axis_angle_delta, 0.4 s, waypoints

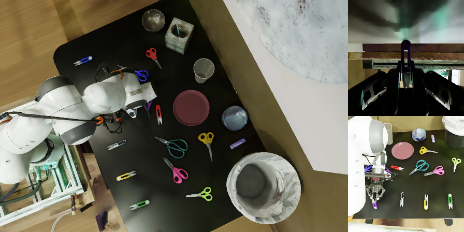R 248 79 57, -94 4 -33, -4 -100 -1, 20. Camera 559 -240 1414, 4 12 -99, 93 -37 -1

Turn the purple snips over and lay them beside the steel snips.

position: 5.1 0.7 -3.9; rotation: -0.11 -0.99 0.06 9.7; gripper: 0.0
